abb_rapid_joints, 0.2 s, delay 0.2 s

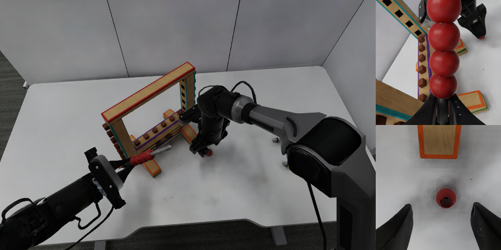R joints 36 123 -89 -1 62 -4, 334 -63 51, -1 1 -100, 64 -77 -2, 53. L joints -18 62 -14 50 -21 0, 241 148 166, 67 -56 -48, -73 -41 -54, 10. Camera -3 8 704, 54 -2 -84, -5 -100 -1
T_ROB_R: MoveAbsJ [36.3,123.2,-89.4,-0.7,61.8,-3.5], vmax, fine, tool0;
T_ROB_R: g_MoveTo 52.9;
T_ROB_L: MoveAbsJ [-17.8,62.1,-13.7,49.7,-20.7,0.1], vmax, fine, tool0;
T_ROB_L: g_MoveTo 9.8;

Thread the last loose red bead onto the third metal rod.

T_ROB_R: MoveAbsJ [35.8,123.1,-88.7,-1.4,61.4,-2.7], vmax, fine, tool0;
T_ROB_R: g_MoveTo 53.2;
T_ROB_L: g_MoveTo 0.0;
